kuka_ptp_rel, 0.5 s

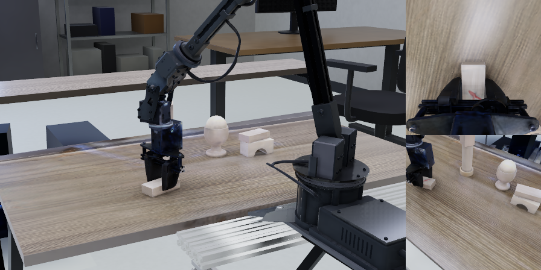R joints 30 16 31 1 45 102, 245 147 19, 0 0 -100, 96 29 0, 28. Camera -542 491 345, 85 -45 -28, -47 -88 0

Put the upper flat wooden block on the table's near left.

PTP_REL {A1 -0.02, A2 0.00, A3 0.42, A4 -0.01, A5 -0.34, A6 0.12}
GRIP(20.7)
